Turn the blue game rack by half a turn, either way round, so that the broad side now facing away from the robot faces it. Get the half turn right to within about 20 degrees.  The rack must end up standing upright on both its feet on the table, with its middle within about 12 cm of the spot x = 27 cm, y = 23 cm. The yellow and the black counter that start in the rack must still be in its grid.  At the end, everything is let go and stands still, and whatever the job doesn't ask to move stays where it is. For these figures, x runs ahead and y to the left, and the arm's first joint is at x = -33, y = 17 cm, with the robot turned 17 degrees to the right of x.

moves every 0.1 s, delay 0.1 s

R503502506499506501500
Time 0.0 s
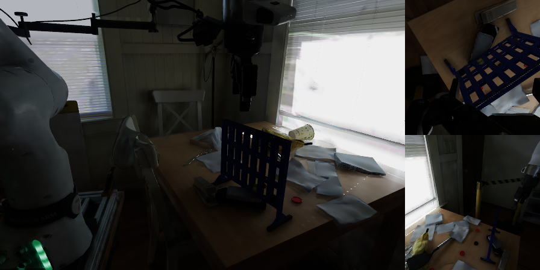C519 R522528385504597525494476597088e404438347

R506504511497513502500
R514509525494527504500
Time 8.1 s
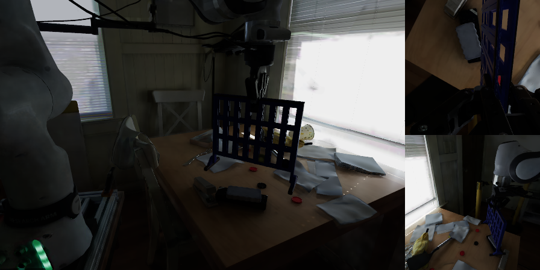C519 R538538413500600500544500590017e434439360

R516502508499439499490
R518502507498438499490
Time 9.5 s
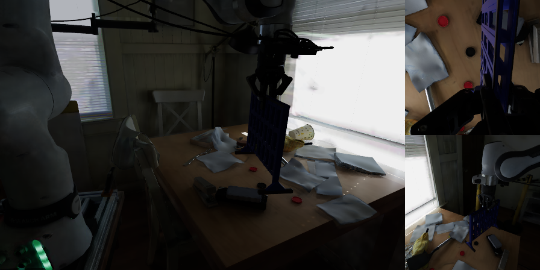C519 R547538423499600502402500482017e448443362

R508513497499465498490
R508518497498475498490
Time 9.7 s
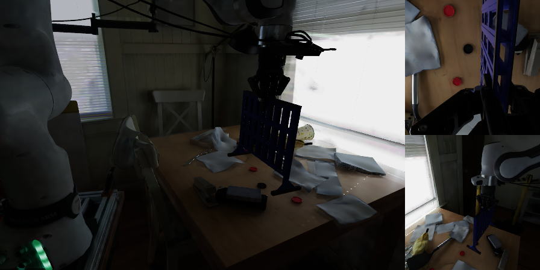C519 R547539423499600502408500460017e449443362

R508526497499485498490
R508532498499492497490
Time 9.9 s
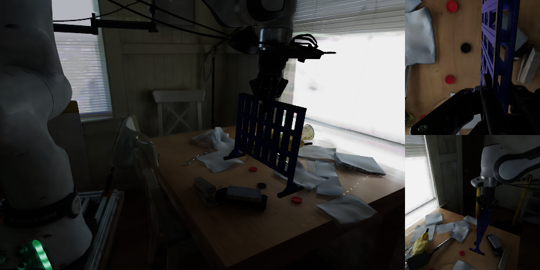C519 R547541422497600502414499449017e450443362

R508536499500496497490
R507537498499498496490
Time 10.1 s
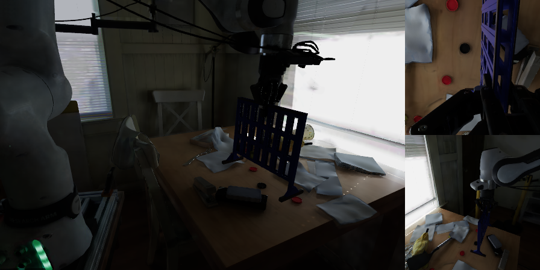C519 R547545422497600502416498446017e452444363

R506534498499498496490
R506530498500499496490
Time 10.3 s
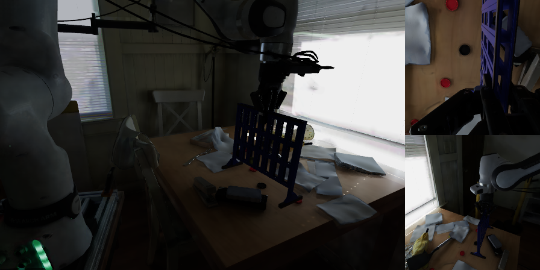C519 R548551422496600501416498446017e454445363

R506525498500500496490
R506521498500500495490
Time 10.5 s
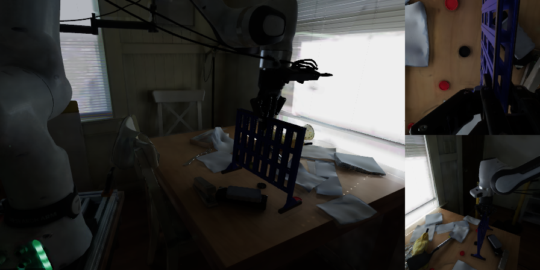C519 R548555423496600501416497445017e455446363

R506516497499500495490
R505513496499500495490
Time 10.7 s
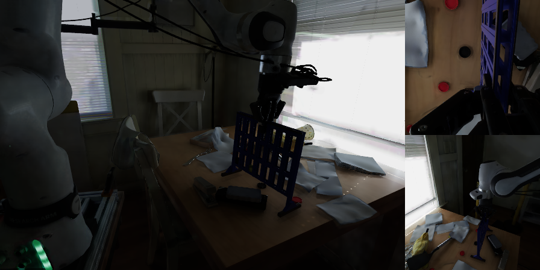C519 R548557423496600502417498445017e456447363

R505508496499501496490
R505506497500501496490
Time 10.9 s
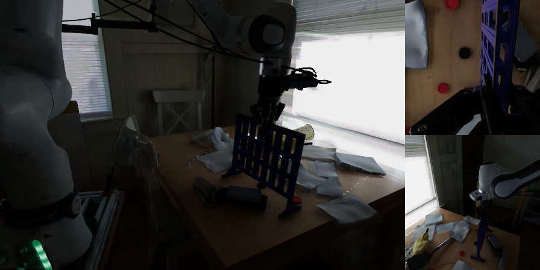C519 R548559423496600501417498444017e457447363

R505506497500501496490
R505506497500501496490
R505506497500501496490
R505506497500501496490
